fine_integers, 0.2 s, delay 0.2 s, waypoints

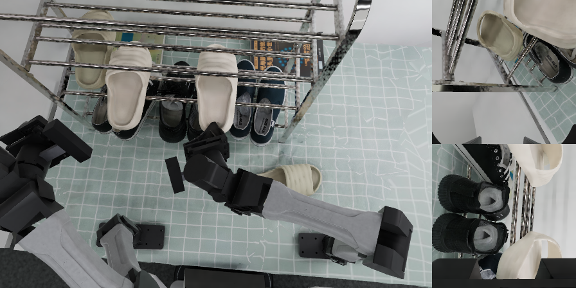R 271 62 242, 81 38 -45, 46 8 89, 18. L 213 462 313, 84 19 -51, -38 -45 -80, 54. Camera 23 48 915, 30 1 -96, 5 -100 0
27097,6246,24228,13637,18691,12448,1757,21258,46235,31275,-20096,10714,-9805,5425

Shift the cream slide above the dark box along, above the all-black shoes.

27158,14839,23880,13943,18068,12318,380,21237,46244,31322,-20060,10860,-9784,5441
